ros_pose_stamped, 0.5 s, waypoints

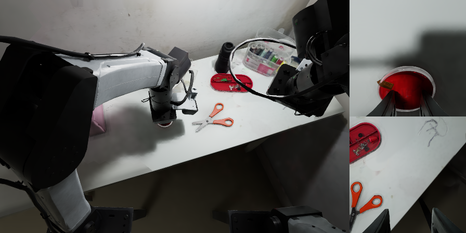R 279 -237 188, 35 -21 -91, -50 -87 0, 40. L 301 57 19, -1 3 -100, -98 -20 0, 26. Camera 48 5 569, 42 3 -91, 2 -100 -2
right_pose: {position: {x: 0.2787, y: -0.2374, z: 0.1883}, orientation: {x: 0.945, y: -0.251, z: 0.202, w: 0.055}}
right_gripper: {position: 0.0402}
left_pose: {position: {x: 0.3013, y: 0.0568, z: 0.0189}, orientation: {x: -0.775, y: 0.632, z: 0.014, w: 0.009}}
left_gripper: {position: 0.0261}

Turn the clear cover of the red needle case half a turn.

right_pose: {position: {x: 0.2787, y: -0.2376, z: 0.1884}, orientation: {x: 0.945, y: -0.252, z: 0.202, w: 0.056}}
right_gripper: {position: 0.0416}
left_pose: {position: {x: 0.3020, y: 0.0544, z: 0.0210}, orientation: {x: -0.400, y: 0.917, z: 0.009, w: 0.002}}
left_gripper: {position: 0.0256}
